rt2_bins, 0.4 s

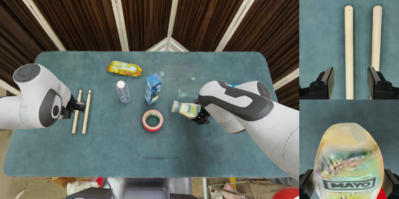R 475 -237 96, 8 40 -92, -99 17 -1, 72. L 433 306 127, 0 0 -100, -6 100 0, 38. Camera 220 -35 847, 37 2 -93, 7 -100 1

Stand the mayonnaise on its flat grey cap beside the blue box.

0 128 128 128 128 128 128 157 128 128 128 128 128 128 140
